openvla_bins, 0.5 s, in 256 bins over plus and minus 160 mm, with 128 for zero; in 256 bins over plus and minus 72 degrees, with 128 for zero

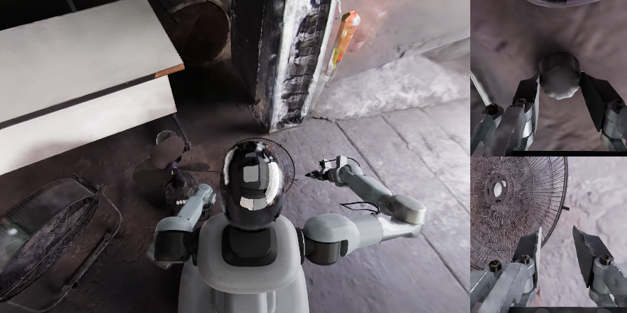R 401 105 1532, -41 8 91, 89 26 37, 28. L -158 328 1628, 0 50 87, 42 -79 45, 35. Camera 1591, 0 -50 -87

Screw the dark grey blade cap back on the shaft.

128 128 128 128 128 128 78 124 92 62 144 123 133 0
